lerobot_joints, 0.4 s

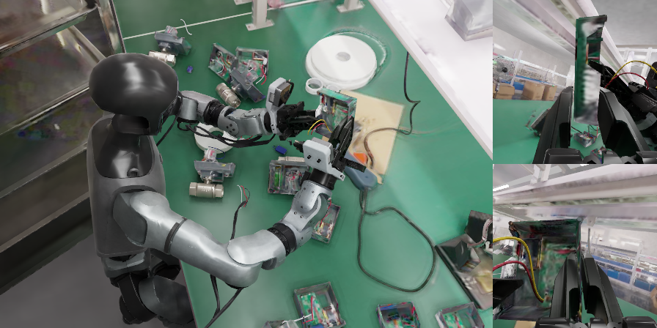R joints -87 -60 83 18 81 -52 6, 413 -71 298, 62 62 49, 60 -77 21, 2. L joints -63 35 -48 4 -71 -25 0, 385 -20 258, 62 -59 51, -77 -59 25, 21. Camera 74 -572 972, 15 56 -82, 96 -27 0
{"right_j1.pos": -86.8, "right_j2.pos": -59.9, "right_j3.pos": 83.2, "right_j4.pos": 17.5, "right_j5.pos": 81.4, "right_j6.pos": -51.7, "right_j7.pos": 5.9, "right_grip.pos": 3, "left_j1.pos": -63.0, "left_j2.pos": 35.1, "left_j3.pos": -47.8, "left_j4.pos": 3.6, "left_j5.pos": -71.1, "left_j6.pos": -24.9, "left_j7.pos": -0.5, "left_grip.pos": 26}

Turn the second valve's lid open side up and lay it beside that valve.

{"right_j1.pos": -98.1, "right_j2.pos": -73.3, "right_j3.pos": 86.9, "right_j4.pos": 0.7, "right_j5.pos": 86.8, "right_j6.pos": -26.6, "right_j7.pos": 4.6, "right_grip.pos": 0, "left_j1.pos": -57.6, "left_j2.pos": 32.3, "left_j3.pos": -46.9, "left_j4.pos": -8.3, "left_j5.pos": -79.6, "left_j6.pos": -23.6, "left_j7.pos": 12.1, "left_grip.pos": 0}
